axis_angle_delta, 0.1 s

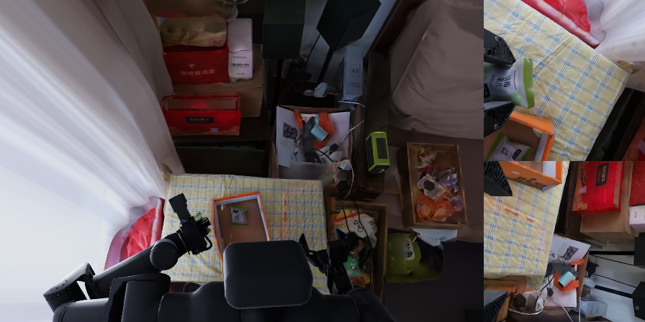R 268 -225 166, 81 14 -58, 18 -98 2, 108. L 275 191 117, 31 7 -95, 48 -87 10, 48. Camera 36 45 1410, 35 0 -94, 4 -100 1

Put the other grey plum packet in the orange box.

left position: 2.9 -5.7 0.6; rotation: -0.29 0.31 -0.91 5.0; gripper: 0.6
